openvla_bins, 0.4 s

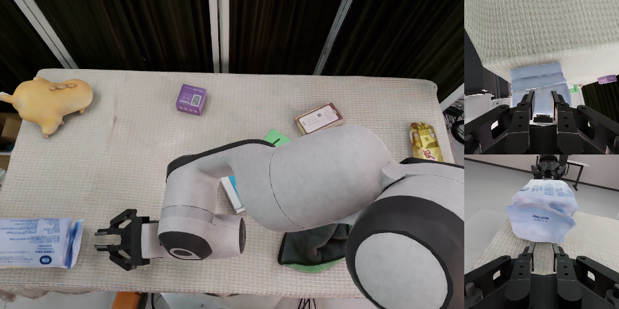R -286 191 769, -93 11 34, -5 -98 18, 21. L -611 188 748, 90 8 43, -1 -98 20, 22. Camera 843, 1 -36 -93

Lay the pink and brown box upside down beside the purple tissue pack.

162 117 123 151 113 100 235 136 104 109 144 134 131 241
